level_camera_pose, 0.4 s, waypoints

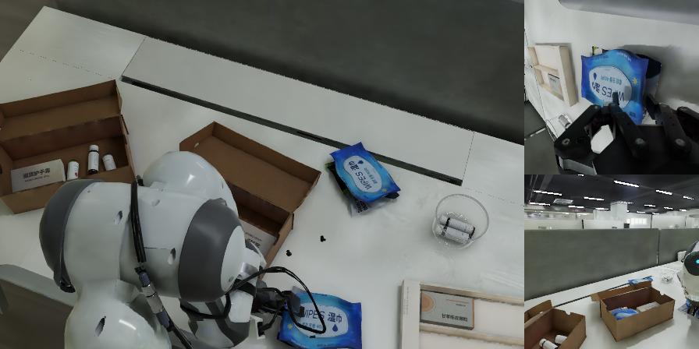R 60 1205 374, 66 75 -5, -73 66 16, 39. Camera 1253, 0 86 50, 100 0 0
R515801343566575495427566516039

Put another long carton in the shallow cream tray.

R510791344564577491427563526040
